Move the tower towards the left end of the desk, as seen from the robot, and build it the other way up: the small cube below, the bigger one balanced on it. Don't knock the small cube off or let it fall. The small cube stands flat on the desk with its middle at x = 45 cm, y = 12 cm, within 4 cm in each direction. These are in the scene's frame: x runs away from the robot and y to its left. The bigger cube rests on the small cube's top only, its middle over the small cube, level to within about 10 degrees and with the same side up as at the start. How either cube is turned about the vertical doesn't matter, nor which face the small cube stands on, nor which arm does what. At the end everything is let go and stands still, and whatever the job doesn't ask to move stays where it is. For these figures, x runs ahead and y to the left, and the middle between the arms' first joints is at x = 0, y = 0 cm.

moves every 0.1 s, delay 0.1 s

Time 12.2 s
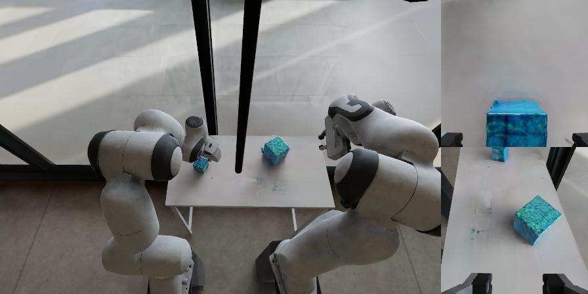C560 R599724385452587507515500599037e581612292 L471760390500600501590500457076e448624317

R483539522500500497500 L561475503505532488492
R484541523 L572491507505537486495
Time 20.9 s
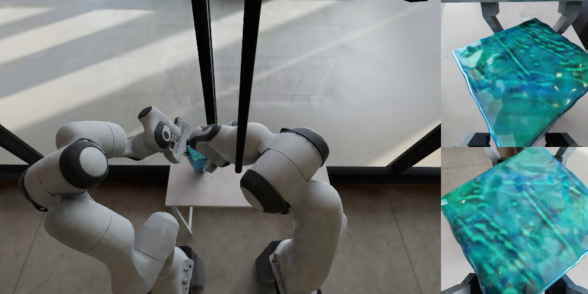C560 R480750383455589507519502598040e534624308 L457747391545589492482501402039e407628307

R493495506 L502505490
R493495506 L502505490
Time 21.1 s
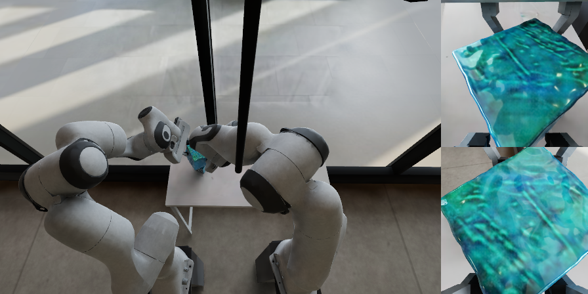C560 R480750383455589507519502598040e534624308 L457747391545589493482501402039e407628307

R493496506 L502505490
R493496506 L502505490
R493496506 L502505490
R493496506 L502505490
R493496506 L502505490
R493496506 L502505490
R493499506 L503514490
R494503506 L504523490
R494506506 L504526490
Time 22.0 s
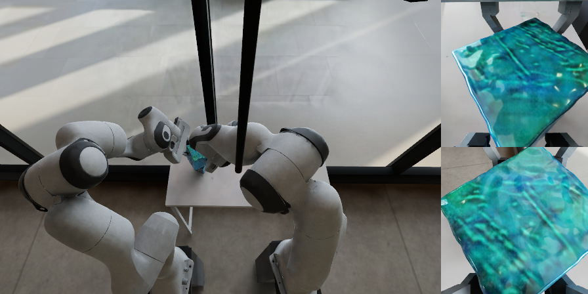C560 R479750383454589507519502598040e534624308 L457748391545589493482501402039e407628308

R495508506 L505525490e483517511
R495509507 L505521491e482517508
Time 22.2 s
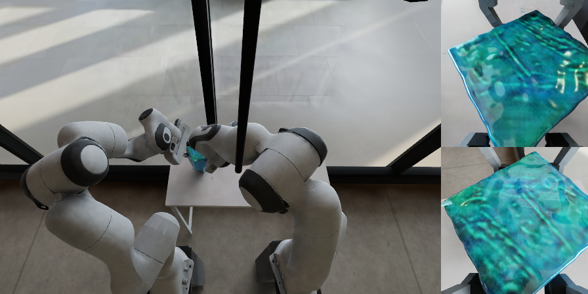C560 R479752383454589507518502598040e533624308 L457751391545589493481501402039e405630310

R495509507 L505518491
R495505508 L505513492
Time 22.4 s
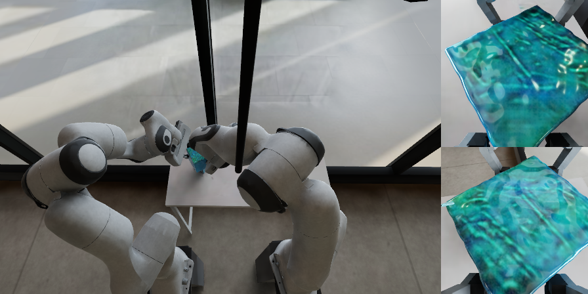C560 R480753383455589507518502598040e532625309 L457754390545589493481501402039e404632311

R495502509 L505509492
R494500508 L505507492
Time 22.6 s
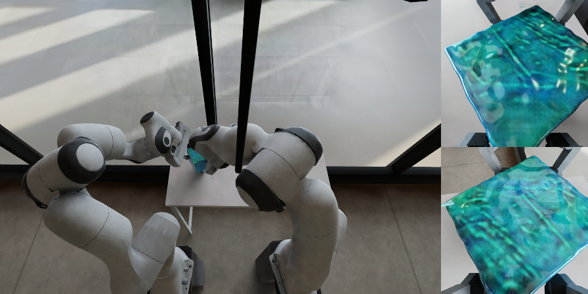C560 R480754383454589507518501598040e531626309 L457754391545589493481502402039e403633311

R494500508 L505507492
R494500508 L505507492
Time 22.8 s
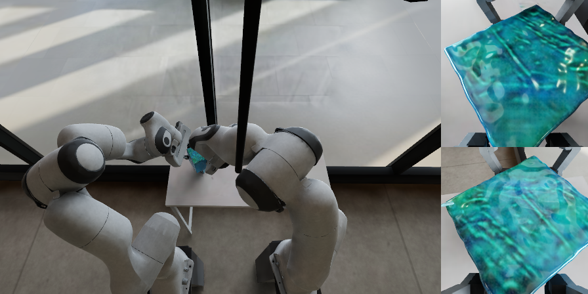C560 R480754383454589507518501598040e531626309 L457754391545589493481502402039e403633311

R495500508 L505507492
R495500508 L505507492
R495500508 L505507492
R495500508 L505507492
R495500508 L505507492
R495500508 L505507492
R495500508 L505507492
R495500508 L505507492
R501500507 L499507493
R507500505 L493507494
R516499504501500500507 L484506496498499499507
R525498502501500500507 L475505498498499499507
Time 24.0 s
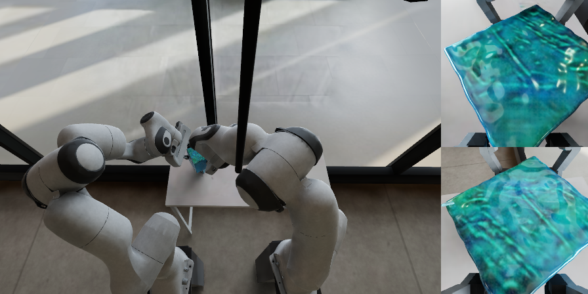C560 R480754383454588508518501598041e532626310 L457754391545589493481502402041e402633311

R540491498501500500522 L459497501498499499522e476508484
R554484494501500500518 L444489503498500499519e473506477
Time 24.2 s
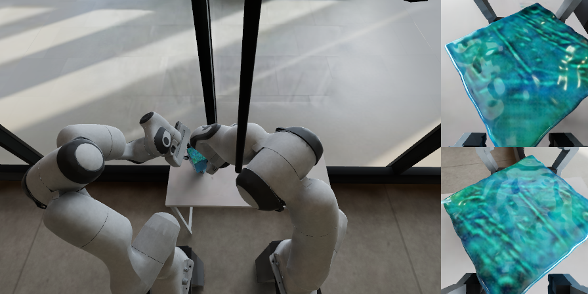C560 R481754384454588508518501598049e532625310 L456755391546589493481502402048e401634311

R556467490500500500520 L444473503498500499521
R553452488500500500510 L450460502498500499509
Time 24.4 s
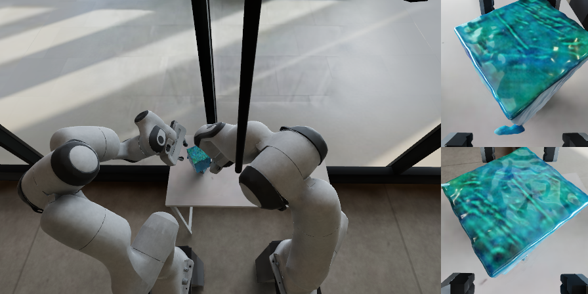C560 R486753384454589509519500598065e535624309 L449753392546589493482501402065e398634308

R542449487499499500512 L464459499498501499511
R532454484498500501506 L474463496498501500506e493491471
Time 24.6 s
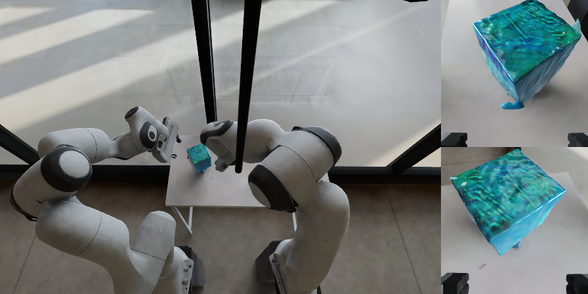C560 R493745385455589510518498598073e542619306 L442746394547588494483502402072e395633303

R524471483497500501505 L482477492498501501505e496493479
R520486484497500500500 L486488490497501502500
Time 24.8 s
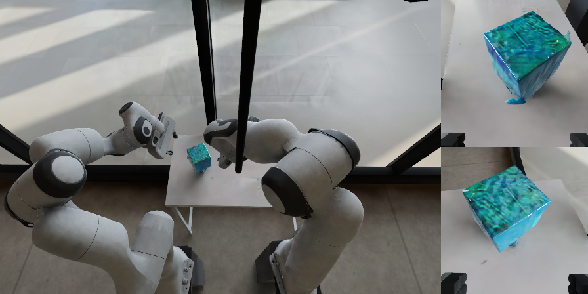C560 R495738385454588511518497598075e547616302 L440740395548588494482503402075e395633300

R518497486496500500500 L488497489497501502500
R516502489496500499500 L490501489496500502500
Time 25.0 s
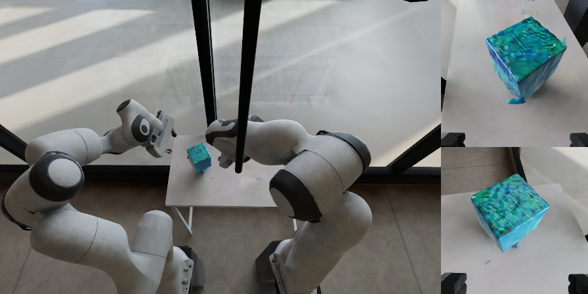C560 R495737383453588511518497598075e549615301 L440739395547588494481503402075e394632299

R515503491496500499500 L490501490497500501500
R515502492496500499500 L489502490497500501500
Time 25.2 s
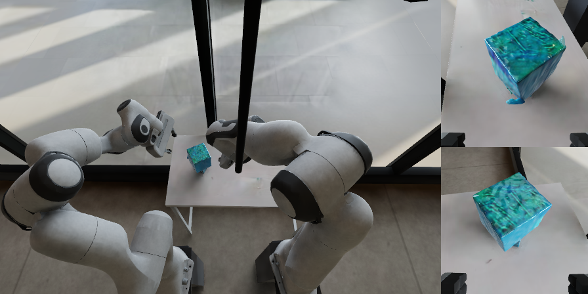C560 R496737383453588511518498598075e550615301 L440739395547588493481503402075e394632299

R513500494 L490501491
R509498496 L493501494
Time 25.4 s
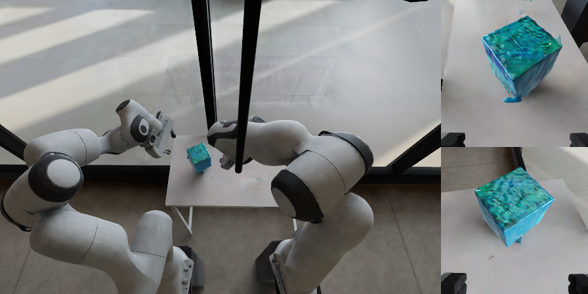C560 R497738382454588509518499598075e550615300 L438740394547588492481501402075e394632298

R504497497 L497500496
R500498498 L500500497
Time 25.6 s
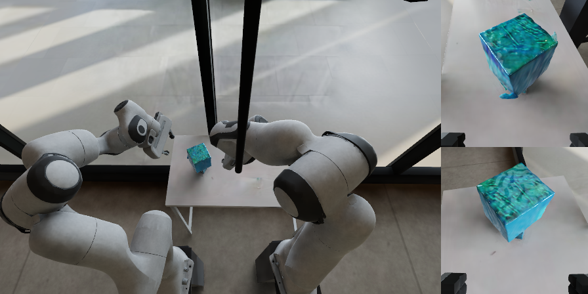C560 R499738381454588508518501598075e552615300 L437740393547588492482500402075e394632297

L502500498
L501501498
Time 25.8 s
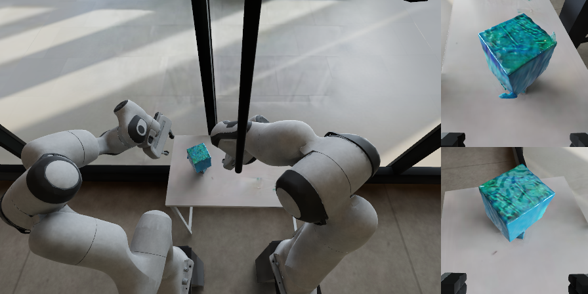C560 R499737381454588508518501598075e552614299 L437740393547588492482500402075e394632297

R499501501
R499502501
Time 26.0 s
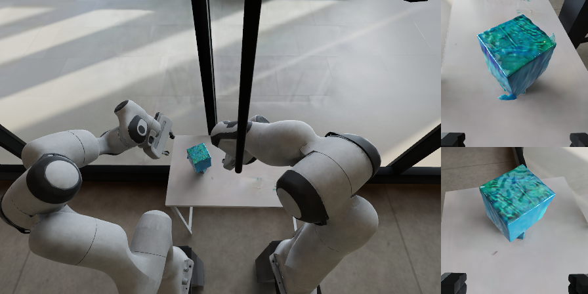C560 R499737381454588508518501598075e552614299 L438740392547588491481500402075e394632297

R499502501
R499502501
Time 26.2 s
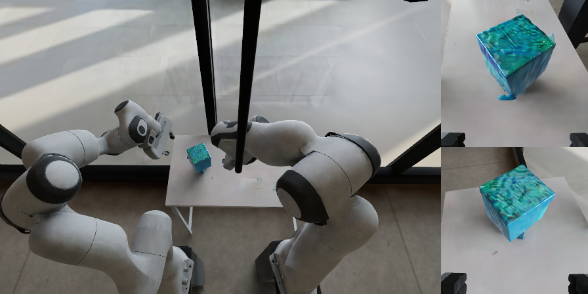C560 R499737381454588508518501598075e552614299 L437740392547588491481500402075e394632297

R499502501
R499502501
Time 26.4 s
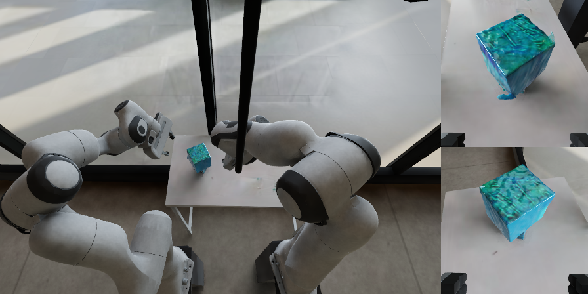C560 R499737381454588508518501598075e552614299 L437740392547588491481500402075e394632297

R499502501
R499502501
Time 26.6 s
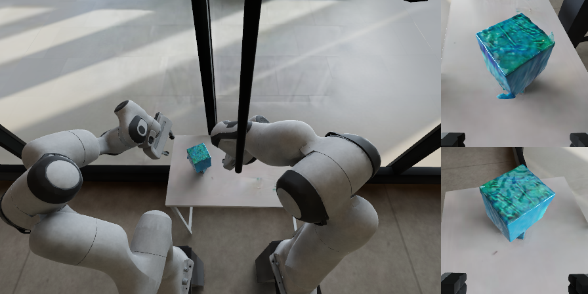C560 R499737381454588508518501598075e552614299 L437740392546588491481500402075e394632297

R499502501
R499501501
R499501501
R499501501
R499500502
R499500502
R499500502
R499500502
